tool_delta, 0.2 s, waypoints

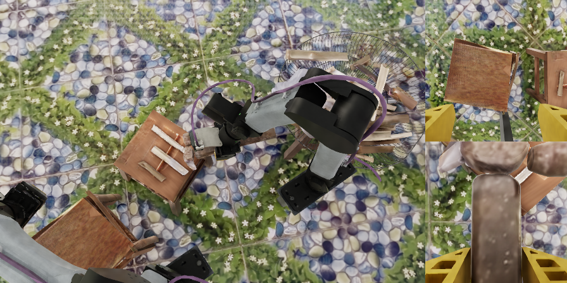R 10 941 260, -36 93 -10, -21 2 98, 35. L -407 732 61, -23 96 18, 59 -1 81, 64. Camera 1348, 0 96 28, 100 0 0

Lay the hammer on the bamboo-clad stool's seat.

R585481532509511502465 L500500500500500500499
